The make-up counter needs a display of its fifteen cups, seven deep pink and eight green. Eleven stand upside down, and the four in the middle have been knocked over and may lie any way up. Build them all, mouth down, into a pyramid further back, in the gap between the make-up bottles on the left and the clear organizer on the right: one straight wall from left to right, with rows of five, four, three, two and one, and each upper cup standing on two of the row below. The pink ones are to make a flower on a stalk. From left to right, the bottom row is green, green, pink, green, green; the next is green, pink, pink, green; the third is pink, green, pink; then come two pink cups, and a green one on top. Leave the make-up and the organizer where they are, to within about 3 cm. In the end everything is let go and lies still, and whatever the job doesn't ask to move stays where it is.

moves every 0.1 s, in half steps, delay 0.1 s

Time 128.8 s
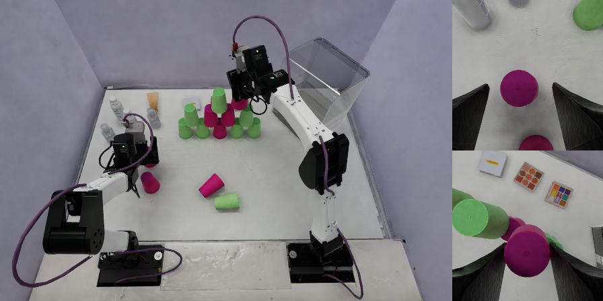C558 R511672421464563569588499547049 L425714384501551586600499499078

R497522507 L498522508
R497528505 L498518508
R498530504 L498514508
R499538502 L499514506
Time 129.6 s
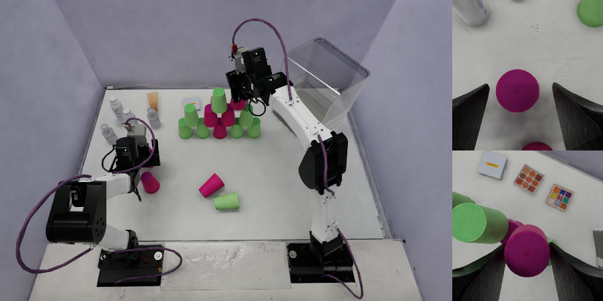C558 R510674422463562569588499547049 L425719385501551586600499499078

R501518498 L498508504
R504516497 L499508502
R504518497 L499508502
R504516495 L499508502
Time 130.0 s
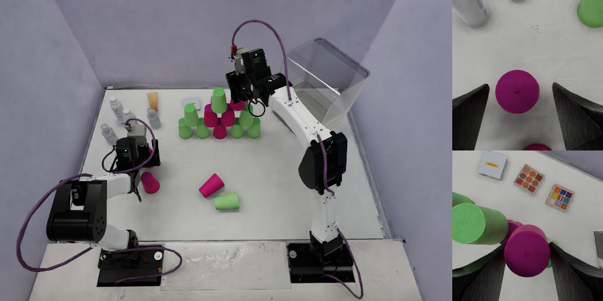C558 R510675422463562569588499547049 L425719385501550587600499499078

R504510497 L499504502
hold
hold
hold
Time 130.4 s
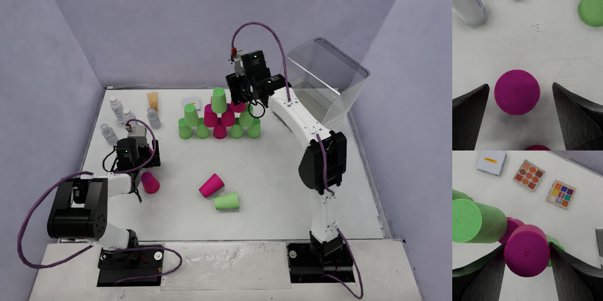C558 R510677422464563568588499547049 L425720385501550587600499499078

hold
hold
R501498498500500500514 L501500498497500501460
R501498498500500500514 L501502498497500501460
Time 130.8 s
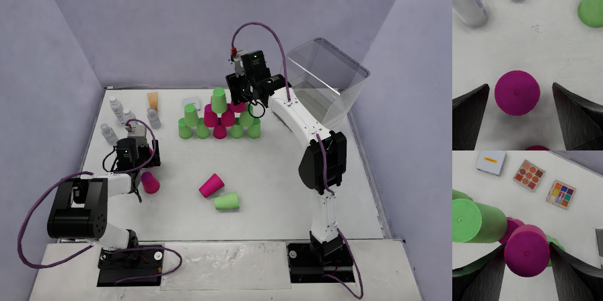C558 R510677422464563568588499547049 L425720385501550587600499499073

R500498500500500500514 L501502498497500501460
L498500499497500501460
L498502499497500501460
L498500499497500501460
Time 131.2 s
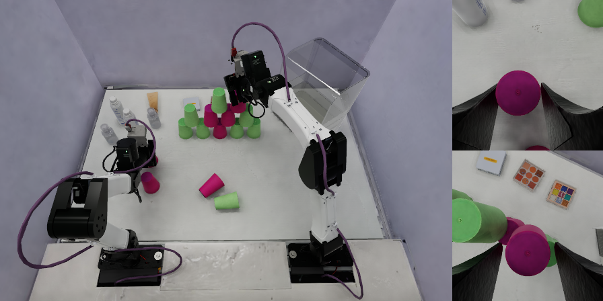C558 R510677422464563568588499547062 L425720385501550587600499499049

hold
R503492493 L500492500
R506484487 L500484500
R514466469 L512466512500506500490
R525446452 L524448524502512501490
